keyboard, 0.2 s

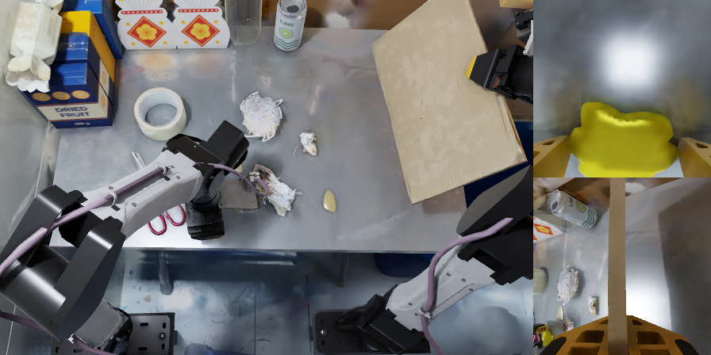R 370 623 414, -49 69 53, 84 55 6, 3. L -75 842 233, 0 100 1, 14 1 -99, 68. Camera 854, 4 94 34, 100 -5 0

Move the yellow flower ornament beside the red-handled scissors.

R> x3 L> d1 r1 w1 x13
